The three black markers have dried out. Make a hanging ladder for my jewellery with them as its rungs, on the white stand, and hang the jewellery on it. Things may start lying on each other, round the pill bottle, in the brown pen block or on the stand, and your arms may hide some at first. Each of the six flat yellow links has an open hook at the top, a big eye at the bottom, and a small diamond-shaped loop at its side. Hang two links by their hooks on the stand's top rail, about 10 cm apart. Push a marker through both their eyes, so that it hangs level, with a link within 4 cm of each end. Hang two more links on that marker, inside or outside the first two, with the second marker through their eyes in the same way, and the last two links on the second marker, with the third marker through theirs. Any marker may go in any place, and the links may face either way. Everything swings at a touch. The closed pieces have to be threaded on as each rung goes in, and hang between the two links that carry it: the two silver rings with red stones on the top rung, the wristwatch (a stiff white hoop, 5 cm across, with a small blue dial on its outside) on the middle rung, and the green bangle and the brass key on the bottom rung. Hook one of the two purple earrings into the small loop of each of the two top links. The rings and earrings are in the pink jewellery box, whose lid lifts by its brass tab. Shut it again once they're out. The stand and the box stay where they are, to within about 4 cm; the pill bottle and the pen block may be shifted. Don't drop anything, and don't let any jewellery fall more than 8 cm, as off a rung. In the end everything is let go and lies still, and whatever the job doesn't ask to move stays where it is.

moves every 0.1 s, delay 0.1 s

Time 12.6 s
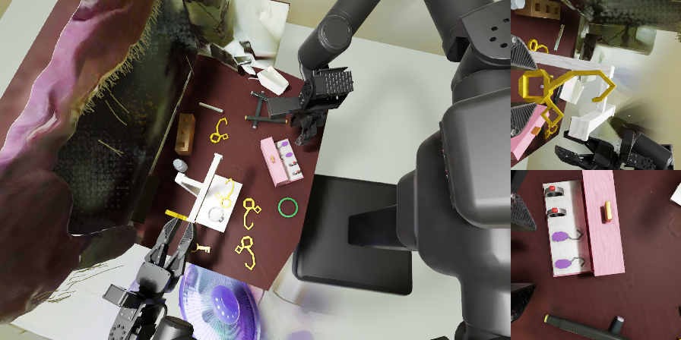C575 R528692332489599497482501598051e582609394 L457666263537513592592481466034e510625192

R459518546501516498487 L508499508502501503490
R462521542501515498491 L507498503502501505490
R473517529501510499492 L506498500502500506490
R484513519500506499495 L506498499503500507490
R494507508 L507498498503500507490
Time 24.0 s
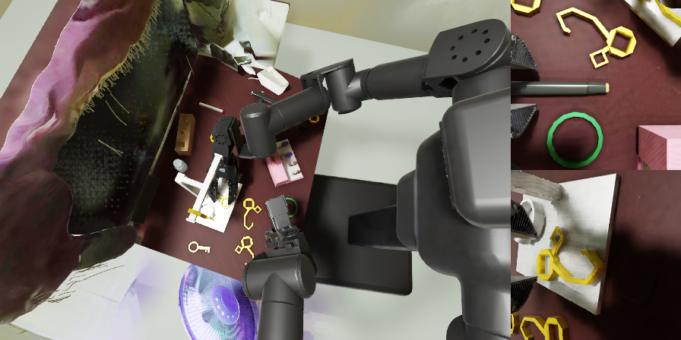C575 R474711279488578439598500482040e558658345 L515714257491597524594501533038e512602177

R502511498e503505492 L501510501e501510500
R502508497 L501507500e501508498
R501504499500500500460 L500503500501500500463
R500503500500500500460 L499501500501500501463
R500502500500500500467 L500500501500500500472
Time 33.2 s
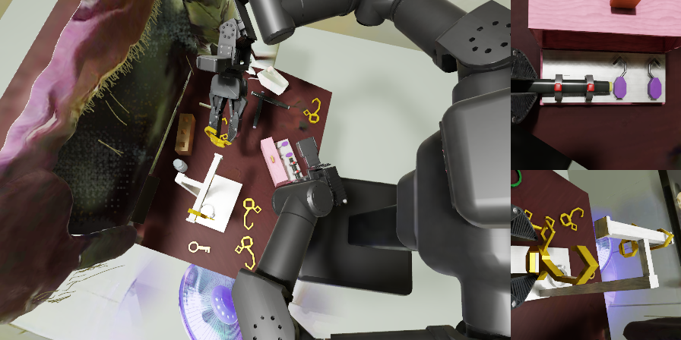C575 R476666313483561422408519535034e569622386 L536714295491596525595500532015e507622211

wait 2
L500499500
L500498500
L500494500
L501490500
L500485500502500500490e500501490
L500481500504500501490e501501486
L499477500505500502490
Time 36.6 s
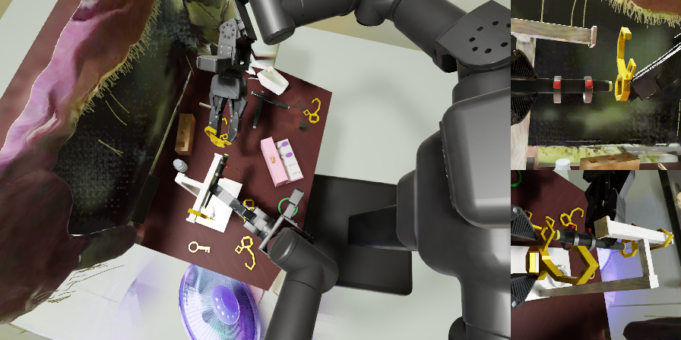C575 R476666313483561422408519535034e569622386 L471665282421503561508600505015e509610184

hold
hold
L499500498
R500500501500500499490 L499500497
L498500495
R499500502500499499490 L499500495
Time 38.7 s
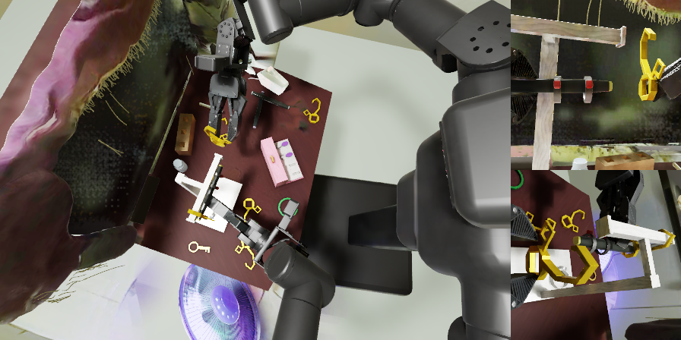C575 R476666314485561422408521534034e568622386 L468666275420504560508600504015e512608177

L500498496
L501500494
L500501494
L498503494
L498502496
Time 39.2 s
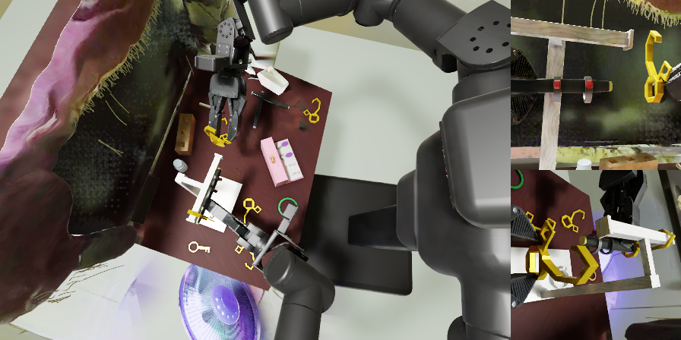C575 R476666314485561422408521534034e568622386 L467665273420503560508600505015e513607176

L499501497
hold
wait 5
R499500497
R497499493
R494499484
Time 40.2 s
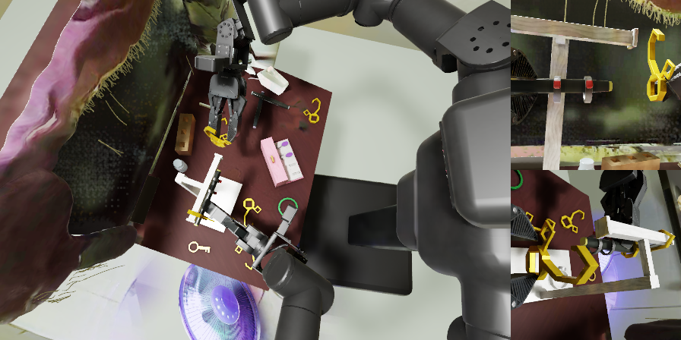C575 R475666313485561422408521533034e567623385 L467666272420503560508600504015e513607175

R491499478
R491499474500501500490
R492498476
R496498484
R498498489501499502490
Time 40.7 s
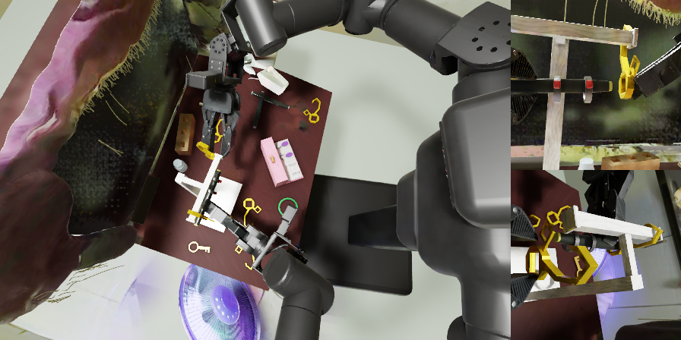C575 R472665303484561422409521535034e562624381 L467666272420503560508600504015e513607175

R499498491502500503490
R502497492502500505490
R504497494502500506490
R507498497503500507490
R508499497503500507490
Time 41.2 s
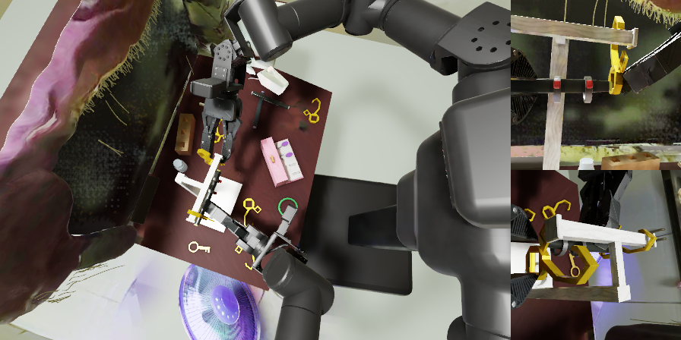C575 R472664299480562424407512535034e562625382 L467666272420503560508600504015e513607175

R506499498502500505490
R506500499502500504490
R506500499502500505490
R505500499501500504490
R504502499
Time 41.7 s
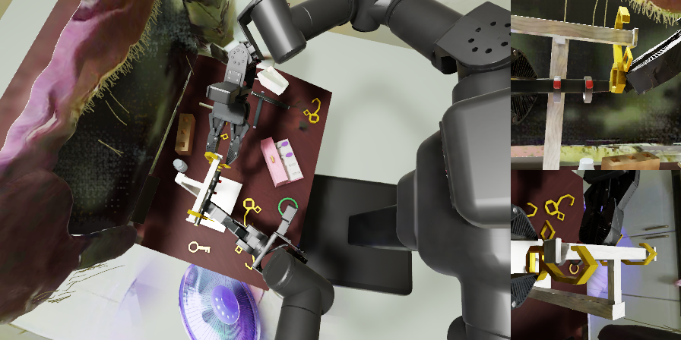C575 R475664298474563427406502535034e567625384 L467666272420503560508600504015e513607175

R504503500501500502490
R503503500
R503502500
R501501500
hold
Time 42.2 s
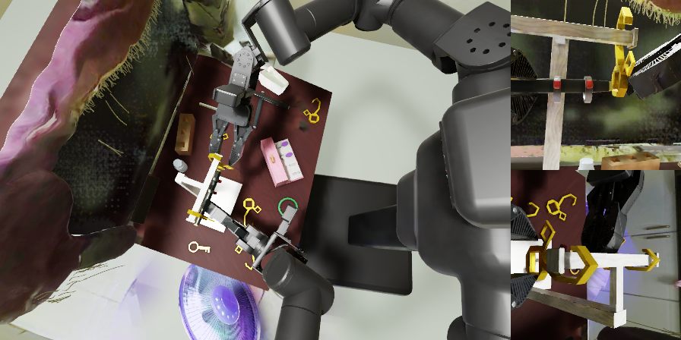C575 R476665297473563427406500535034e568625385 L467666272420503560508600504015e513606175

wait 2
R501502500500500499490 L499500498
R502503499499500498490 L498500496
R503503498499500497490 L498500497
R503504498499500497490
R502503498
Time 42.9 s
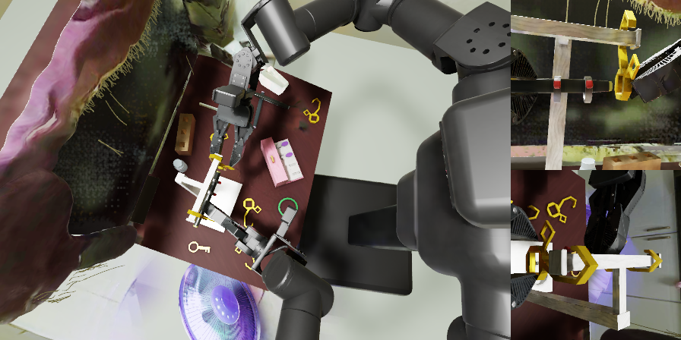C575 R477665297474563427406502535034e568625384 L466666271420504560508600504015e514606174

R500502498
R499502494498500500490
R498502492496500501490
R497502489495500501490
R495502488495500501490
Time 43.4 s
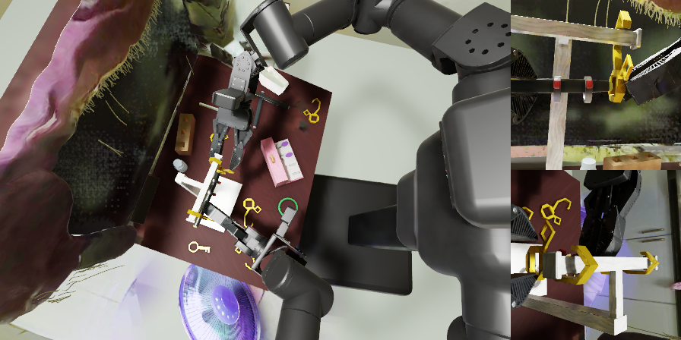C575 R476666294474560424406503535034e568627384 L466666271420503560508600504015e514606174

R494502487495500502490
R494502487495500502490
R495502487495500502490 L501500501
R495502487494501502490 L501500503
R495503489495501502490 L502500504
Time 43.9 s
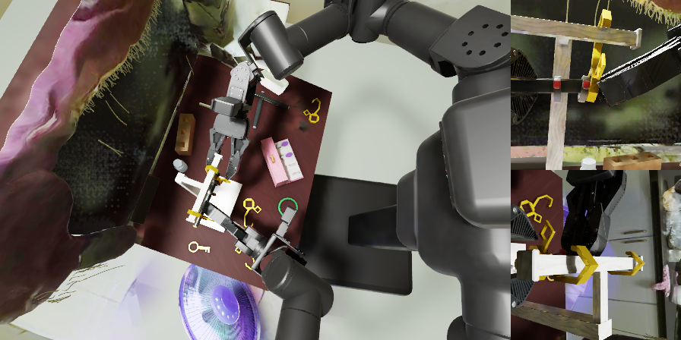C575 R473666288472552419406503534034e567631381 L466666271420503560508600504015e513606174

R496503491496500501490 L502500504
R498501496500500500490 L502500502
R500501500503500499490 L501500501
R502498504507500498490 L500501498
R502497506509500497490 L500500497
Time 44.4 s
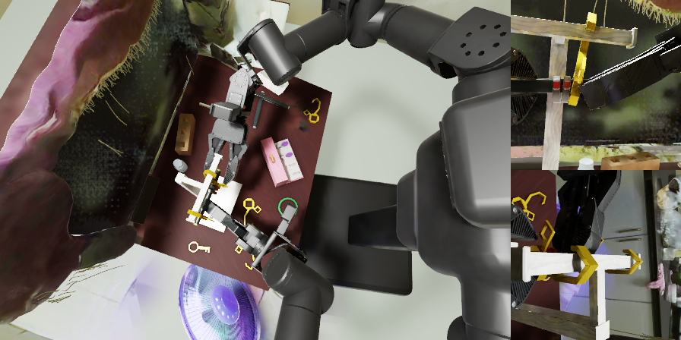C575 R473668286472552419406504535034e566633380 L467666272420504560508600504015e513606175

R501495505508500498490 L499499497
R501496504506499498490 L499499498
R502497502506499498490 L500500498
R501498501504500500490 L500501498
R500498499 L500501499499500501490
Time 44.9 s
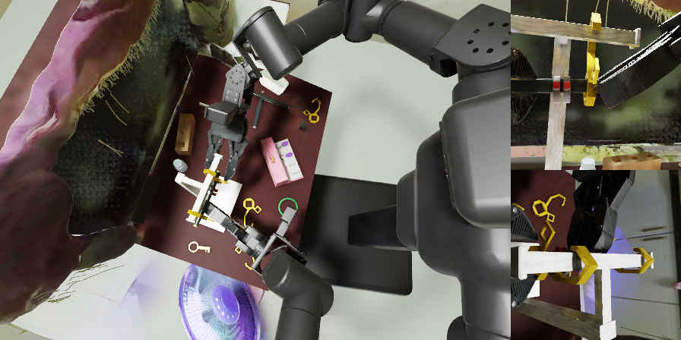C575 R473667288475562426406503535034e562629380 L466666271420504560508600504015e513606175

R500502500 L500502499497499502490
R499505501501500502490 L500503500495499502490
R499505501 L501503501496499501490
R500503500 L502502501
L502501501
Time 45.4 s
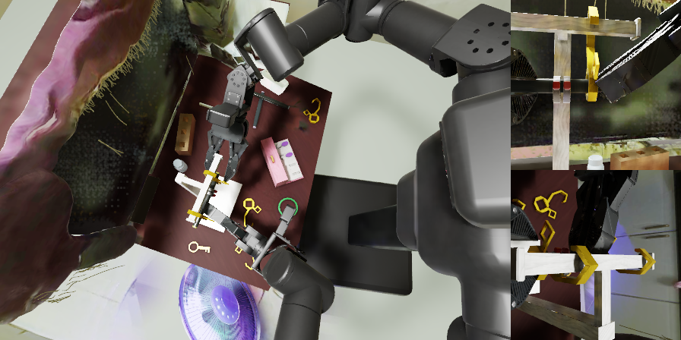C575 R473668288473563427406501535034e562629380 L466667271419505559505600499015e513606176

hold
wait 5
R500500500500500501514 L500500500499500500514
R500500500500500501511 L500500500499500500511
R501500500500500500509 L500500500500500500509
hold
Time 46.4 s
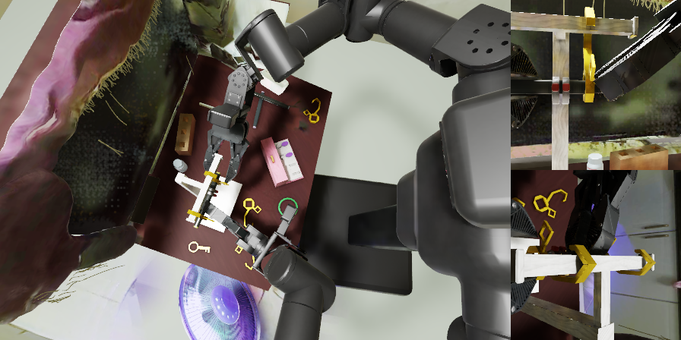C575 R473668288473563427406500535042e563629380 L466667271419505559505600498023e512607176

hold
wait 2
R501500503 L501500499
R502500505 L504499498499500499500
R507500514 L511499495498500496500
R511499521 L517499493498500494500
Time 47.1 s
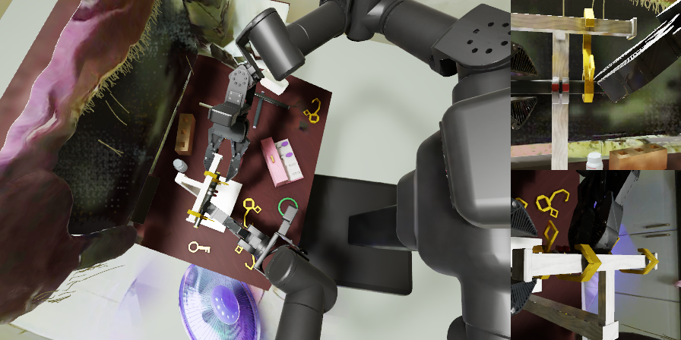C575 R474668290473563427406500535043e564628381 L468667271419507559506600498024e513606176

R513501529503497502500 L525497490497500491500
R514502532505495505500 L532496487495501489500
R507507530511489511500 L525497491489503493500
R501513526517482515500 L516502494483504497500
R496515522520477518500 L502507500478507503509
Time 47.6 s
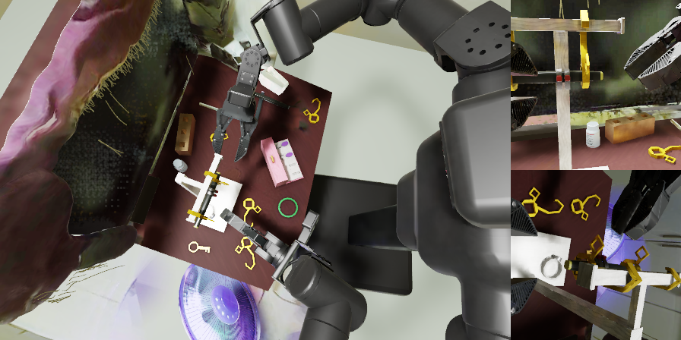C575 R478669303474568431404484522043e572623387 L480667265422526558520597484024e515598173

R491515522521475519500 L492512504474510507509
R490517522522474518500 L486513504473511509512
R489517520521473517500 L485513503475511509508
R490518520521471515500 L486514502477511508509
R489519521521470514500 L486514501477511508506
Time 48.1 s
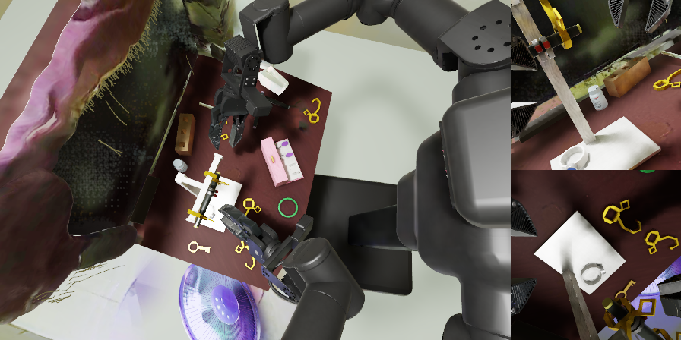C575 R475678314477583449418455464043e568622385 L477674267429543556504582442037e509583192

R488519521520470513500 L486514501478511507508
R487520521520469512500e469501480 L487515502479512507506
R487521521520468510500e464499475 L486516501479513507508
R487521519518468508500 L486518501479514507506e507489540
R487519518517469506500 L485518500480514507508e504496524
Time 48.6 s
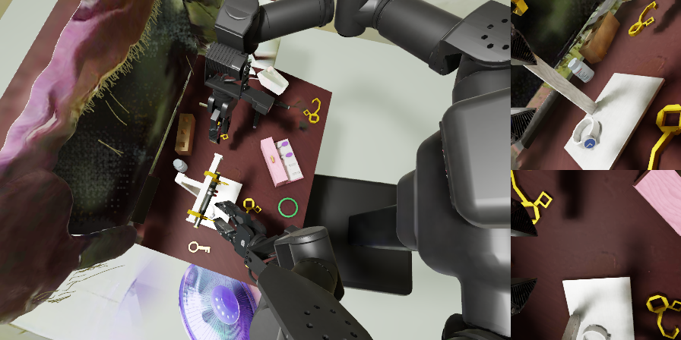C575 R470689325482594470466465413043e553621376 L471683269436556552480554418047e510571216

R488519518517470505500 L486520498480513506506
R489517515515473504500 L486523499479516506509
R491515513513475502500 L484526500478518506507
R492514511512477501500 L482527497478518507510
R492513510511478501500 L482526499479519507507e495510495
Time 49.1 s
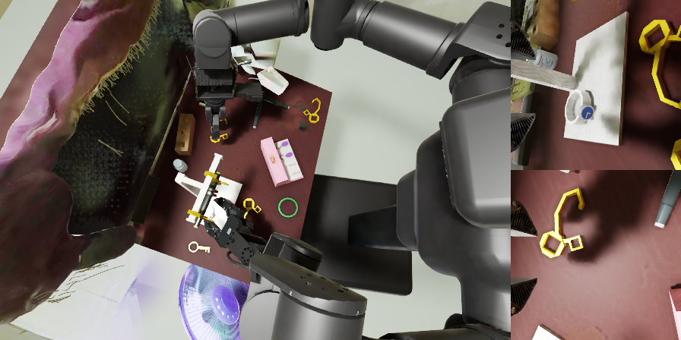C575 R465701334486598489520492402043e538615362 L465696271446570547446514417059e510572222

R495510508509483500500e489483488 L487519499485514504506
R497507506507488500500e492484492 L489511499491508503500
R497502507505494500500 L496504501496504501500e498503497
R499500505 L498502499e498502495
R499499501 L498499500
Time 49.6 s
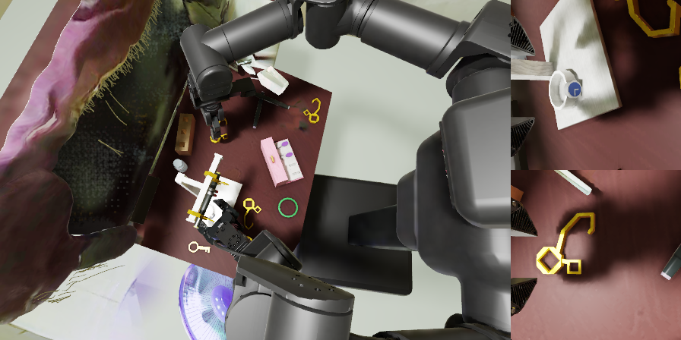C575 R464705337488599495537500407043e534610357 L462702271450575543434499425064e509575221

R499499501
hold
R499499501
R499499501
R499499501
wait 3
R499503501 L499503500
R499507500 L497506501500499501500
R499515499 L496513503e493518487
R500522498 L495519504501498500500e491524484
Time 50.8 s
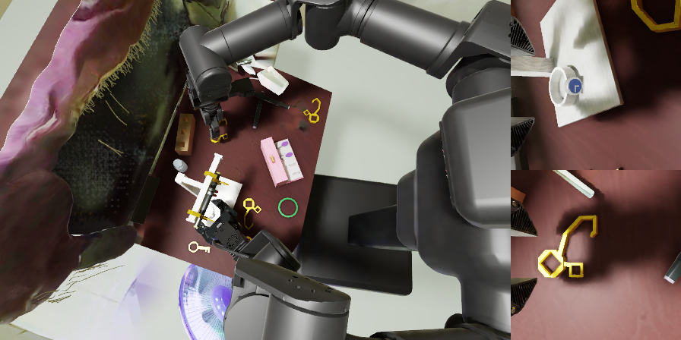C575 R463706337487599496537501407043e533610356 L460704271448574543435499424064e508577220

R501525499 L494521503501497499500
R502524499 L496521505
R502520499 L496517505e495522488
R502516499 L498514504e495521482
R501511499 L498509501
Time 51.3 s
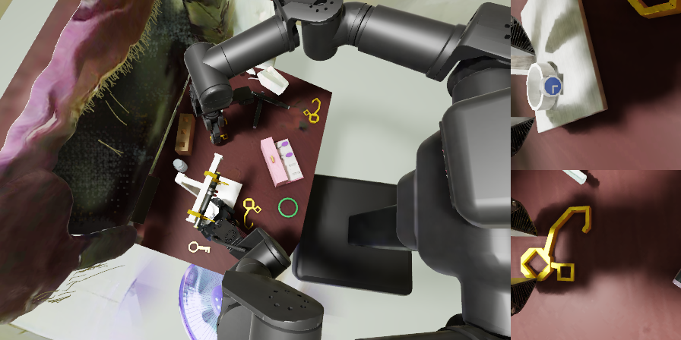C575 R462716337487599496537501407043e533614353 L457712273448574542436499423064e505587215

R501508499 L500506503
R501504499500500500460 L500503501500500500460
R501503499500500500460 L501502501500500500460e499505491
R501502499499500500467 L502501501500500500460e499505491
R502502499499500500466 L501501500501500500460
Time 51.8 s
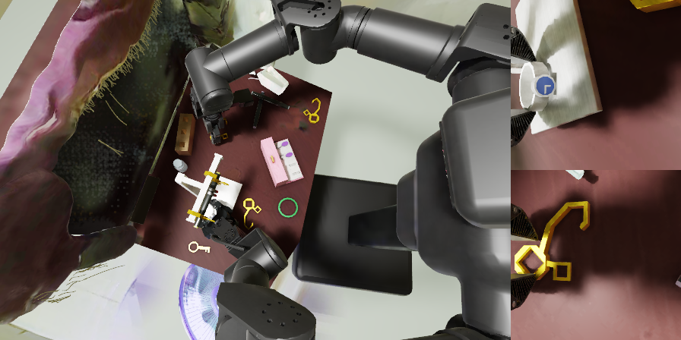C575 R462718337487599496537501407034e532616352 L457714273447574542437499423049e504591212

R502502499500500500466e499496501 L501501500500500500460
R502502499e499496499 L501501500500500500460
R502502501
R502502500
R502502500
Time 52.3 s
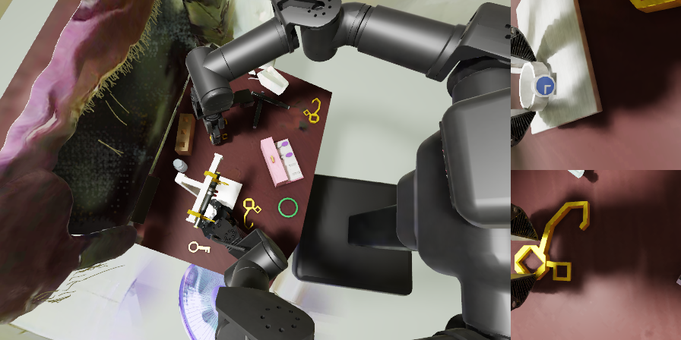C575 R462718337487599496537501407034e532614352 L457714274447574542437499422049e504591211

R502502500
R502502500
R502502500
R502501500
R501501500
R501502500
R502502500
R502501500
hold
R501502500
R501502500
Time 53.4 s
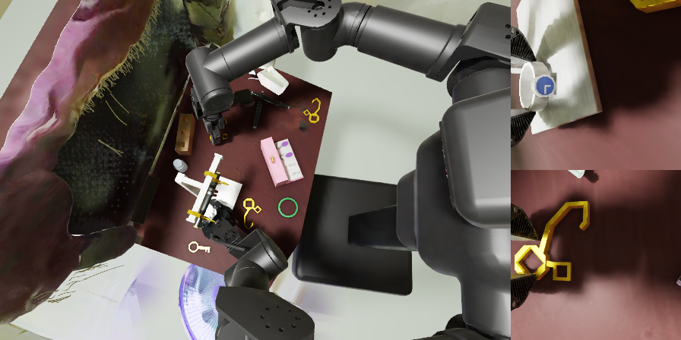C575 R462718336487599496537501407034e532614352 L457714274447574542437499422049e504591211

R501501500
R502496500 L502497499
R502491500 L502494498
R500482498497504500490 L505483495e502491476
R498475496495507501490 L506473492501499500490e504485467
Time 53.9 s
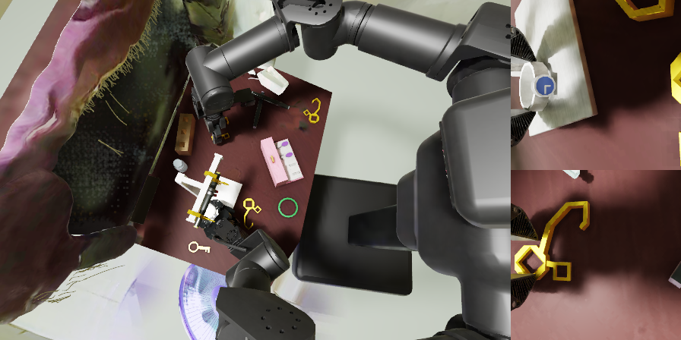C575 R464716336488599496537501407034e533614354 L459713273448575542436499423049e505590209

R500476492490516501490 L510468494507494495490
R503480488485523500490 L515468497510490492490
R507485487481529498490 L519473498516483485490
R509488487480532497490 L521477502520478480490
R510488485478533494490 L521480503521476477490
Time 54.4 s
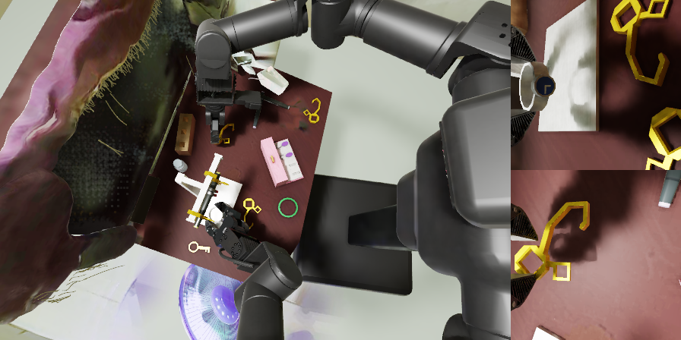C575 R465706330484596478501478402034e540616364 L467702269453576544455522414049e508585191

R512489484477533492490 L522480505522476476490e516515453
R512490485477533490490 L522482504521475476490e517519456
R515491485476532487490 L522484504519475475490
R515491484476530485490 L522484505518476475490
R514491483476529483490 L521484504518476475490
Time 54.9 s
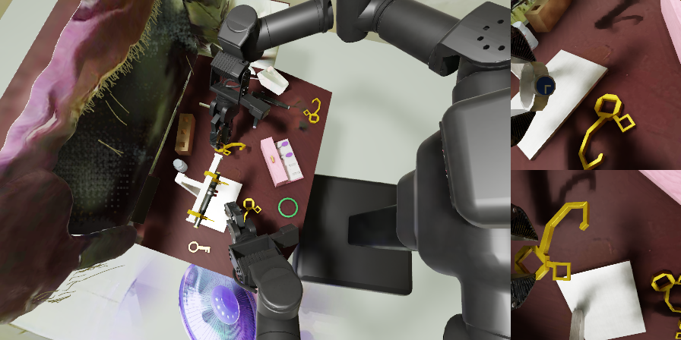C575 R470699321479584450442448437034e558626378 L480695270467578553514560421049e516592170

R514492482475528481490 L521487503517475474490
R514493483475526480490 L521488502515474473490
R514494483475524478490 L521489502514475472490
R513493483475523477490 L521490502513475472490
R512494482475521476490 L520492501512475472490
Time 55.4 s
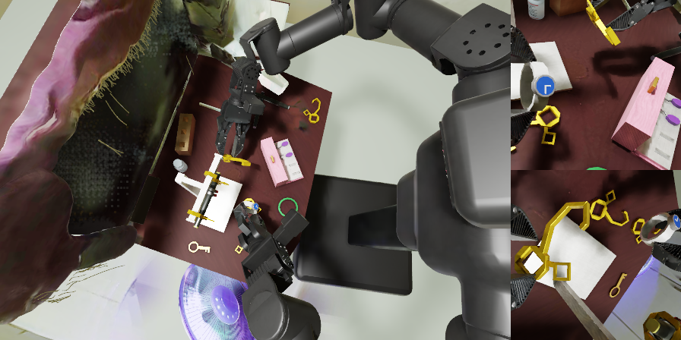C575 R476694311477563426407462497034e571631383 L494691271480576562574553458049e524601159

R512494482474519474490 L521493502511476472490e515517486
R512495482474517473490 L519495501509477472490e514515488
R512495483474515472490 L520495501509478472490
R511495483474513471490 L512496500506484480490
R511495482474511471490 L505498499503489488490
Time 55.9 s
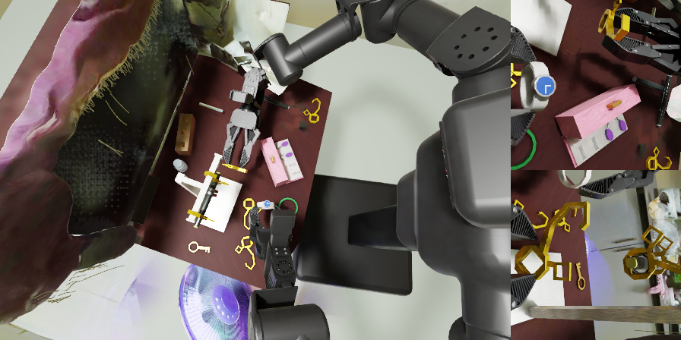C575 R482690302475535410408520533034e576635383 L506689272493572569600510500049e531607153

R510496483476508472490 L499498499501494495490
R509498485478506473490e503518489 L497499498
R505498490484503482490e502515491 L496499499
R503498494489502489490 L496499499
R500499499495502495490 L496499499
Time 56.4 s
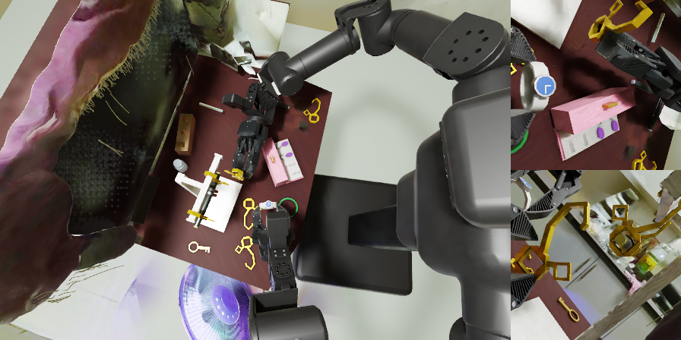C575 R487689294475510404432569525034e578642379 L508688272494571570600501507049e532607153

L496499499
R498498501 L496499499
R498498501 L497499499
R498498501 L498499499
R498498501 L498499499
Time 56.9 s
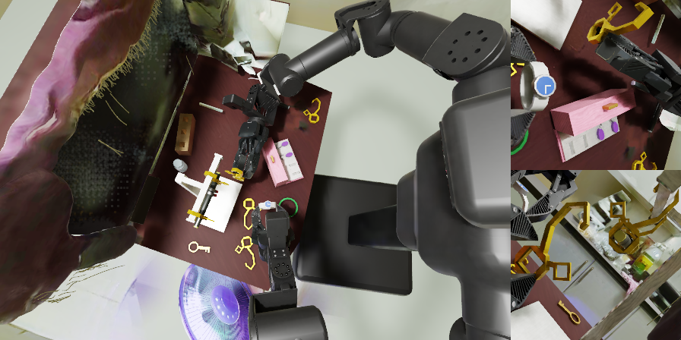C575 R487689294474509404433570525034e578642379 L507688271493571570600502508049e532607152

R498498501
R498498501
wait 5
R499500497
R497500493
R494500484
R492500477500499500490
